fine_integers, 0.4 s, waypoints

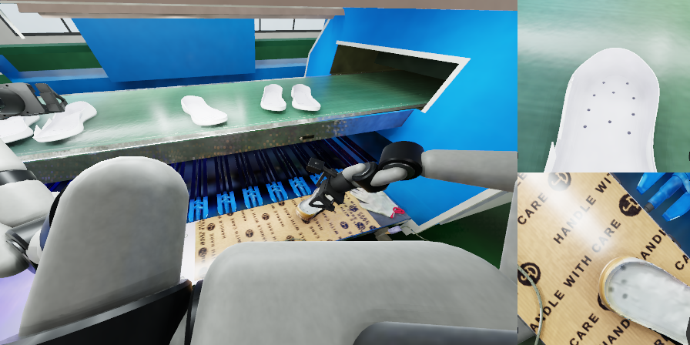R 358 -138 -175, 24 41 -88, 87 -49 1, 89. L 493 676 81, 85 37 -38, 39 -92 0, 89. Base. Camera 63 61 240, 69 0 -72, 0 -100 0
35786,-13824,-17490,-24509,-14293,-6169,8930,49293,67567,8123,-23892,-4911,-15987,8923,0,0,0

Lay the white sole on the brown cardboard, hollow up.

35764,-13861,-17484,-24566,-14245,-6132,8921,49365,67827,7844,-23917,-4848,-15889,8918,106,3,-4
